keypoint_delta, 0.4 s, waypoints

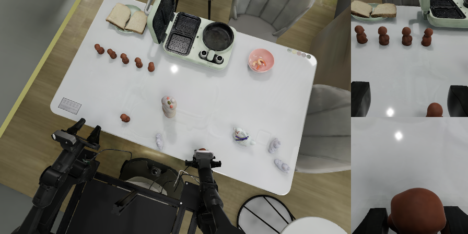R 127 913 22, 1 76 65, 100 0 -2, 37. L -338 743 127, 35 31 88, 93 -1 -37, 55. Camera 944, 0 98 21, 100 0 0

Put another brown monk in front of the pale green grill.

R500497502537498501463498502 L500500500504500498496500502
